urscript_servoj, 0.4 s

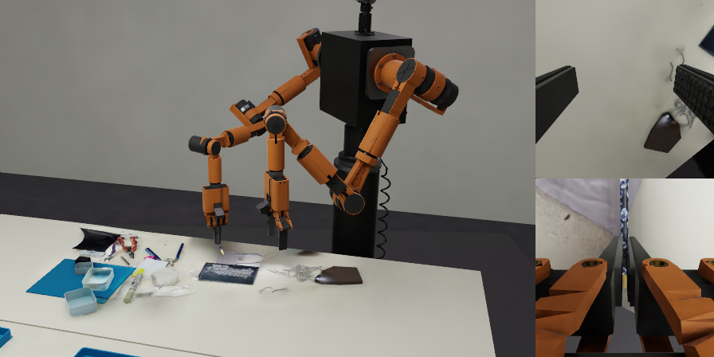R joints 154 -103 -136 -33 35 92 -56, 500 -44 45, 0 0 -100, 100 1 0, 3. L joints -119 -89 103 -110 -13 139 -21, 448 396 229, -2 -2 -100, 3 -100 2, 72. Camera 933 1682 910, -32 -88 -34, -94 34 0
servoj([2.6885, -1.7954, -2.3704, -0.5815, 0.6126, 1.5992, -0.9752]) # right
rq_move(245) # right
servoj([-2.0777, -1.5468, 1.7941, -1.9219, -0.2205, 2.4176, -0.3702]) # left
rq_move(1) # left

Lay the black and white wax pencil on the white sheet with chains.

servoj([2.7041, -1.8260, -2.4179, -0.5650, 0.6507, 1.5922, -1.2209]) # right
rq_move(242) # right
servoj([-2.0726, -1.5470, 1.7942, -1.9281, -0.2197, 2.4198, -0.3707]) # left
